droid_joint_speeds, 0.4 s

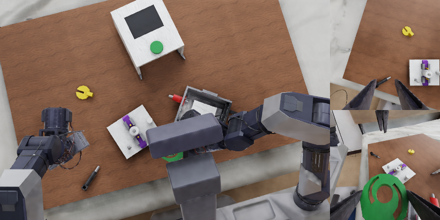R joints 61 99 -46 -8 -5 -25, 197 -7 184, 9 57 -82, 96 -25 -7, 80. L joints -17 84 -57 37 7 -32, 265 273 189, 2 0 -100, 30 -95 1, 36. Camera 136 39 1342, 15 -4 -99, -28 -96 0

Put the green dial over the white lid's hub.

[-0.04, 0.34, -0.34, -0.07, 0.04, -0.11, 0.58, 0.00, 0.00, 0.00, 0.00, 0.00, 0.00, 0.62]
